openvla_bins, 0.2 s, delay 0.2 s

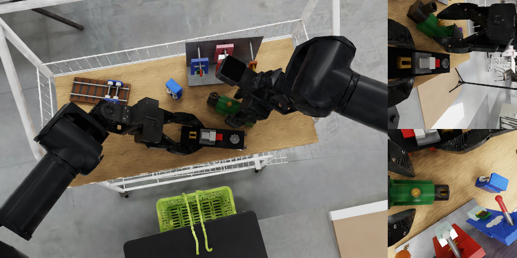R 98 -55 947, -34 8 94, 40 -89 22, 58. L 17 21 919, 86 19 47, -9 97 -24, 48. Camera 979, 0 -23 -97

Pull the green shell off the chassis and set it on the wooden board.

128 127 127 128 128 128 163 128 128 128 128 128 128 14
